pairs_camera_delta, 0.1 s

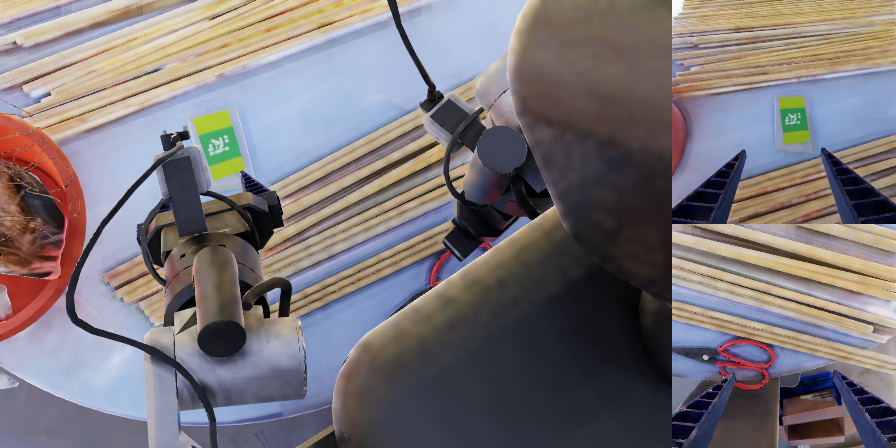R 174 -15 895, -1 17 98, 74 -66 12, 99. L -135 -40 880, -17 -57 80, 97 -24 4, 75. Camera 961, 0 -18 -98

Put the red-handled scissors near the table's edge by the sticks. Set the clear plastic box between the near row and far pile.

R: position x=+0 y=+1 z=+0 rotation rx=-0.1 ry=+0.0 rz=-0.2 grip=+1 | L: position x=-3 y=+0 z=-2 rotation rx=+0.1 ry=-0.2 rz=-0.4 grip=+1
